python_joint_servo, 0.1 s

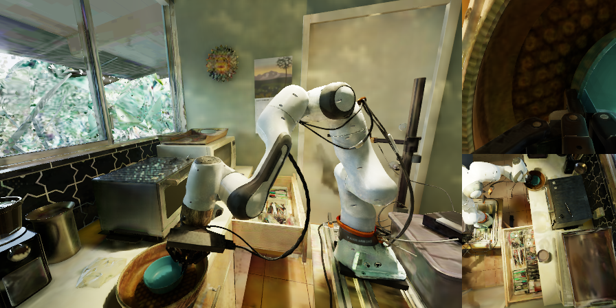R joints 17 18 21 -120 -20 152 113, 517 392 47, 24 13 -96, 85 46 27, 3. Camera 202 768 495, 36 -91 -21, -93 -36 -4
arm.servo_j([0.296, 0.309, 0.360, -2.092, -0.348, 2.649, 1.979])
arm.gripper.move(0.003)

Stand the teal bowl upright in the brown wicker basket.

pass
